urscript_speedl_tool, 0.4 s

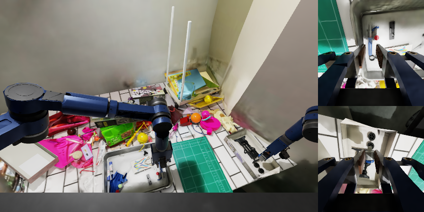R 501 704 293, -1 100 0, -88 -1 -47, 19. L 10 722 266, 0 100 0, -98 0 -19, 23. Base. Camera 794, 0 75 66, 100 0 0

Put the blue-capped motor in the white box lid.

speedl(in_tool([0.066, -0.103, 0.119, 0.02, -0.01, 0.30]), a=5) # right
rq_move(237) # right
speedl(in_tool([0.002, -0.001, 0.007, 0.00, 0.00, 0.00]), a=5) # left
rq_move(179) # left
set_base([0.000, 0.000, -0.003])
